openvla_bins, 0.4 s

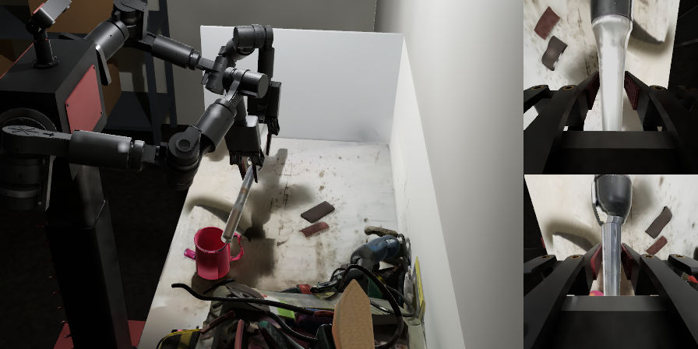R -33 6 1898, 12 69 71, 97 5 -22, 28. L -3 -80 2014, -5 87 49, -98 -15 16, 38. Camera 1269, 0 -82 -57

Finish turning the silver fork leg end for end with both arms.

120 122 137 129 166 155 0 147 128 129 127 166 156 0
